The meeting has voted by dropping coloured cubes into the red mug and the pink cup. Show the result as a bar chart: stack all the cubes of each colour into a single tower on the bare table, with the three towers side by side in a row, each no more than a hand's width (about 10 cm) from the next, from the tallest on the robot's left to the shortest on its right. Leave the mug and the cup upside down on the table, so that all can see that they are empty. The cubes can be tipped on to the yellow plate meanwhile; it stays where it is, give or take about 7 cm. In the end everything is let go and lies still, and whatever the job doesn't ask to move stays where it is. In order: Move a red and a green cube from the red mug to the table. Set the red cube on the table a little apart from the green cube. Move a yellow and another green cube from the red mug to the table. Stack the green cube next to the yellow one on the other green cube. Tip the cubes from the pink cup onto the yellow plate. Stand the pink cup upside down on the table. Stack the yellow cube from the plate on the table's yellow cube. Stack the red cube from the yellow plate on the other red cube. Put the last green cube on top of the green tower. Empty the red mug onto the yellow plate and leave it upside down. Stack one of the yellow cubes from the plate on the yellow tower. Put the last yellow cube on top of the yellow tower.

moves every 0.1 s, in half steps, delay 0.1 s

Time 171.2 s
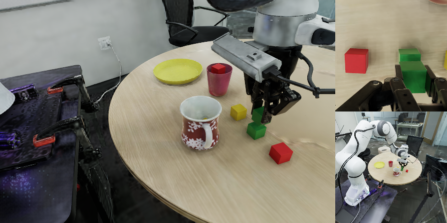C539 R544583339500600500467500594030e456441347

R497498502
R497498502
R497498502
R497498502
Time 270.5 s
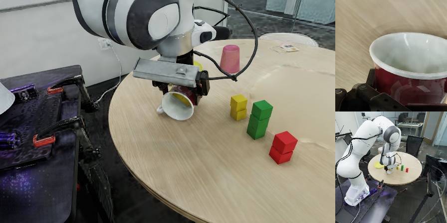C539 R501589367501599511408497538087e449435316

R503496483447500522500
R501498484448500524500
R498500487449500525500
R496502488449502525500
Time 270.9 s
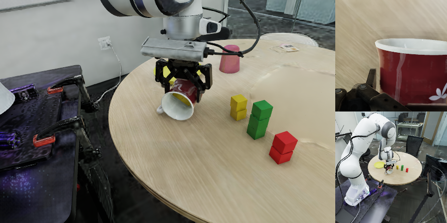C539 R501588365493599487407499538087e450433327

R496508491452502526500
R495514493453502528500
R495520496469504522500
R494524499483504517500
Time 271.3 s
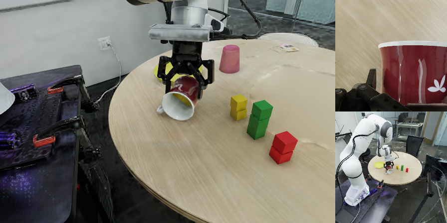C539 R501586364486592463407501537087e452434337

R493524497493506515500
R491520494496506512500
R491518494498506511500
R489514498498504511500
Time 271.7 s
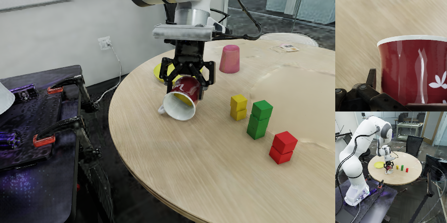C539 R502587364484590459407501538088e454437339

R490514500500502510500
R492510503501500509500
R493504505502498506500
R498500504
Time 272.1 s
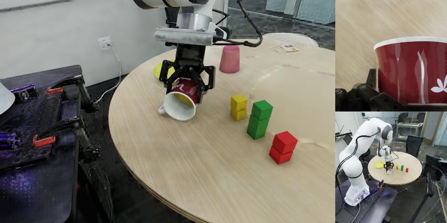C539 R501589363480588458408498540088e456439339

R498498504
R497498502
hold
hold
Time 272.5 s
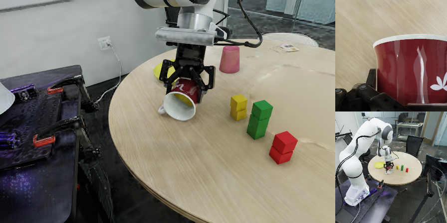C539 R501589364479588458408497539088e456440339

hold
hold
hold
hold
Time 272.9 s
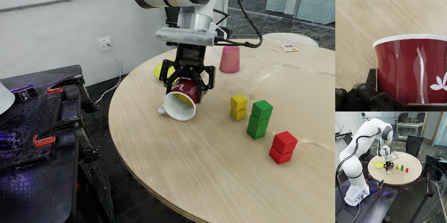C539 R501589364479589459408496539088e456440339

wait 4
R499498498500500500460
R499498498500500500460
R499498498500500500460
R500498500499500498460
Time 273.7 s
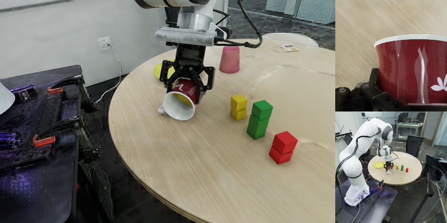C539 R500589364479589459408496539083e456440339

R500498500499500498460
R500498500499500498460
hold
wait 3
R500474507502498503490
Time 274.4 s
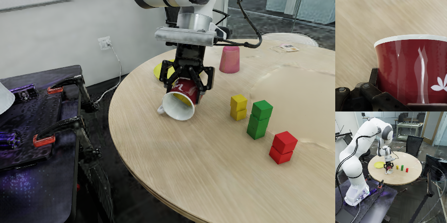C539 R500589364479588459408496539083e456440339

R500450514505496507490
R500426549510490515490
R502410577515486521490
R505418594515484521490
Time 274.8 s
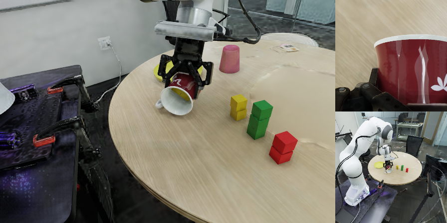C539 R499585368476589461407491537083e455438339

R508436599515486521490
R509456594514488520490
R511474592515488521490
R511486597515488521490
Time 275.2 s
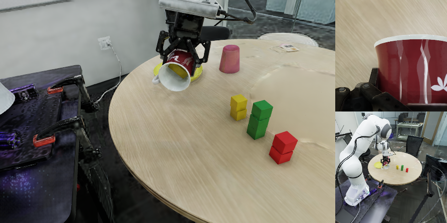C539 R498575382471589465406481529083e454436341

R513494599518490522490
R513502603518490522490
R514504605518490522490e532562543
R514506605518490522490e530564547
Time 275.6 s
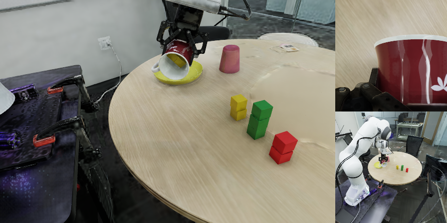C539 R497573395466589470406472521083e456440345

R515506606518490522490
R515508606518488522490
R515510602519488523490
R514512605520488525490
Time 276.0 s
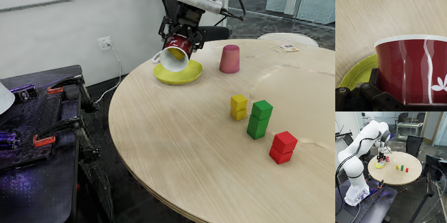C539 R497574412460588475408462512083e459448352

R515516606520488525490
R514516605520488525490
R514518597528488522490
R513516589535488522490
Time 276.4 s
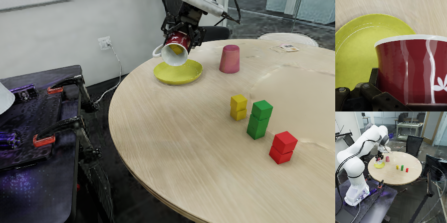C539 R496576426454586479412453501083e462456357

R512510555545490515490
R514504527550492509490
R515498507556494503490
R508494494559496500490
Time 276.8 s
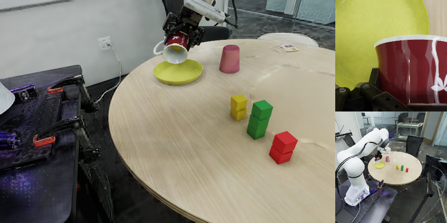C539 R497577432451587491414450487083e463461355

R502490489560494499490
R498488490559494498490e499478391
R494486492558494496490e497486397
R495484493558494496490
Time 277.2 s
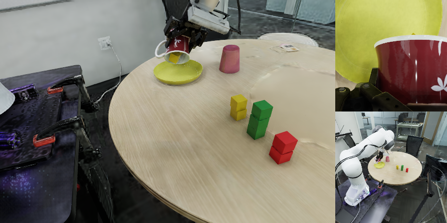C539 R498578430451586514415456472083e465460339

R497482495557494494490
R499482496558494496490
R503482500559494498490
R505482507562496498490
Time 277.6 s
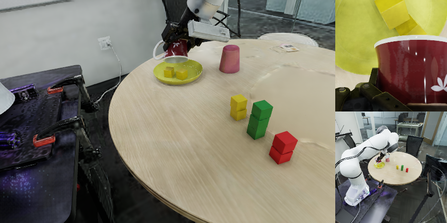C539 R496576427451580535416468456083e464461323

R509478513565498499490
R511476516566498500490
R513474518566498500490
R515472519566500500490
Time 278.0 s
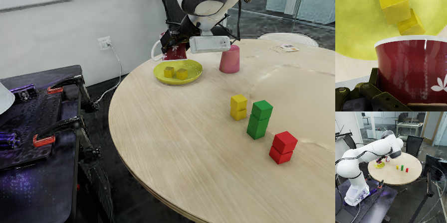C539 R495575425449568552418481445083e462469311

R516474520564500501490
R515472519563500503490
R514476517548500503490e488574469
R517480515534500503490e494550485
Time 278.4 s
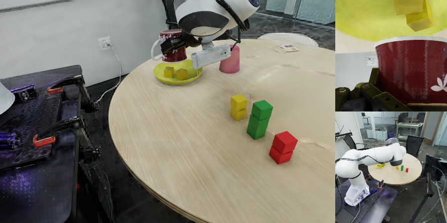C539 R494573426448553567419496441083e460479302

R519482513521500502490
R519482513514500502490
R518484512511500502490
R518486509509500503490
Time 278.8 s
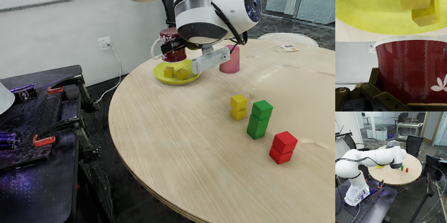C539 R495572426448549570419499441083e459483301

R516492506507500503490
R511498505
R505500504
hold
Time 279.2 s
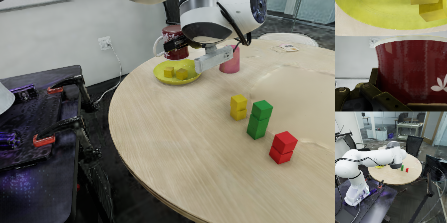C539 R497571427448546571419500441083e459484301

hold
hold
hold
hold
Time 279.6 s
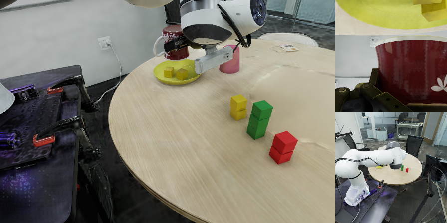C539 R497571428447546572419500441083e459485301

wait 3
R481496477499494498490
R462492456499488498490
R445488436499482498490
R434488419498480497490
R429490413498480497490e471444455
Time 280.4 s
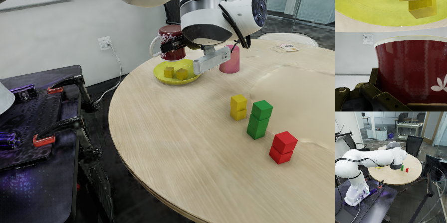C539 R493569424443544569423500437083e458484299

R426496410495480496490e469442456
R422504408494478495490
R421506411494478495490
R421516411494478495490
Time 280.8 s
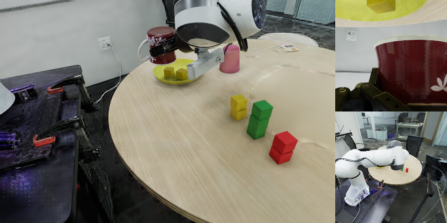C539 R482567411436543564430500429083e454479292

R423524410494476495490
R423530410494476495490
R429546415494476495490
R434558422494474495490
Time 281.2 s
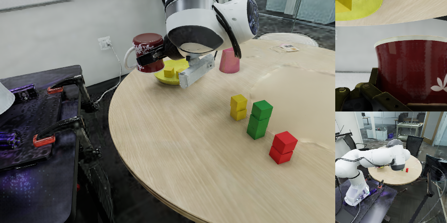C539 R474569401430543557437500423083e451476289

R442564431495476493490
R455554449495480493490
R469552466495484493490
R480550478497486495490
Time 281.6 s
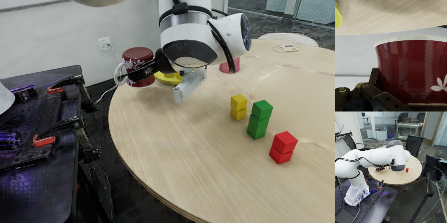C539 R467576393426544551444500417083e450476287

R484550484497488495490
R489550488497488495490
R493546490498490497490e516514520
R494542492498492497490
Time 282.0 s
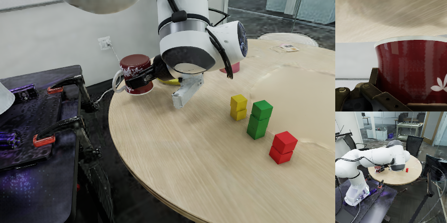C539 R465581391424545547448500415083e451477289

R496540491499492498490
R494538492499494498490
R494536492499494498490
R494532492499494498490
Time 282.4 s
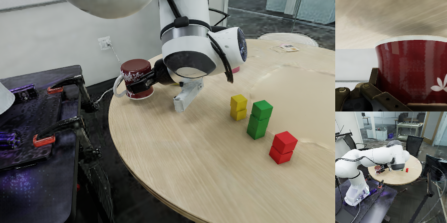C539 R465585391423545545449500414083e453478291

R494528492
R494522492
R494520492
R494520492
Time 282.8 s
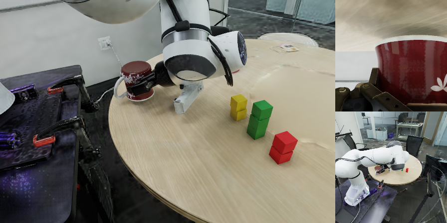C539 R465586390423545545450500413083e453479292

R495516493
R496512498
R499506498
hold
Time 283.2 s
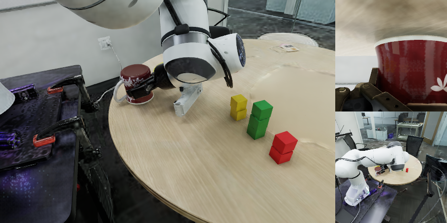C539 R464588390422546543452500413083e453480292

hold
R502498499500500500514
R500498500500500500505
R500498500500500500505
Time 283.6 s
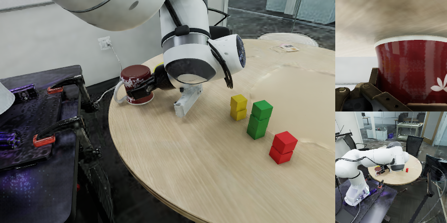C539 R464588389422546543452500412086e454480292

hold
hold
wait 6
R518494490
R535488480
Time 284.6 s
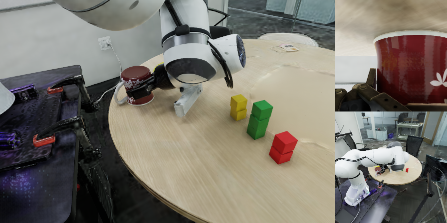C539 R464588389422546543452500412087e454480292

R558478467
R574470459
R559474466
R541458481495502493500
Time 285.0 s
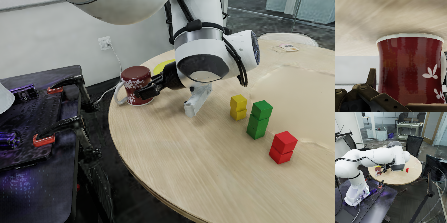C539 R472586385423547543452500412087e454479292

R523444494490502485500
R516420506480504475500
R518402512472508463500
R519404521465510456466
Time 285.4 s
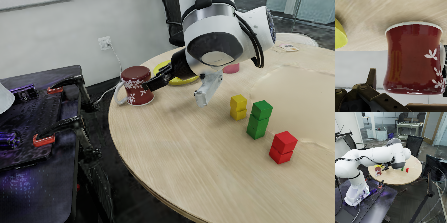C539 R478578386427553543451502413087e453473292

R516412523459510451466e457322530
R517432532457510449469e463332552
R520446540457510449479
R526460548457510449488
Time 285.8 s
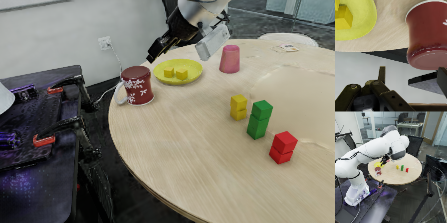C539 R483563393443573537447501415062e449453295

R533468555459510451500
R526482538467508462500
R533486540468510461500
R542488546469512458500
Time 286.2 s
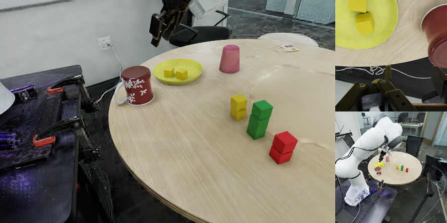C539 R487557404462590523445498416054e447437308

R538494537476512466500
R537496540476510466500
R540500536479510466500
R543500534479512466500
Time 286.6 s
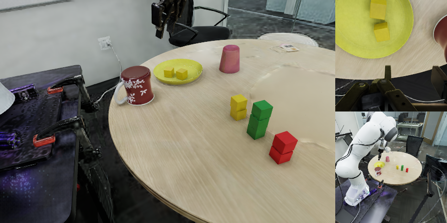C539 R491555412476596513443498418054e446431320

R541500527483512473500
R540498523486510473500
R540498519488510476500
R536500516491510480500
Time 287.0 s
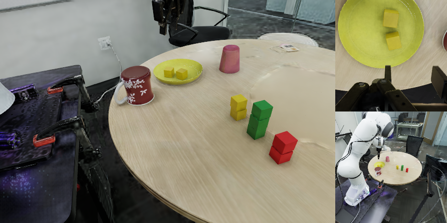C539 R494555417486599507442497419054e446428328

R532502514492510481500
R529502514493508483500
R529502514493508483500
R527502515496508483500
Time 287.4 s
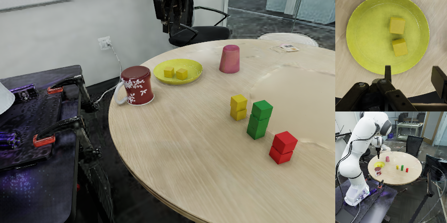C539 R496555419493600502441497419054e445426333

R526502513496508483500
R523502508498508487500
R519502503499508491500
R517500500500508493500
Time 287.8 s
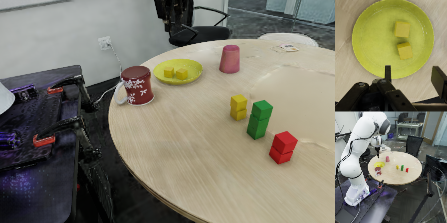C539 R497555421497600499440498420054e445426336

R516502499500508493500
R513502498501508494500
R513502498501506494500
R512502499501504494500
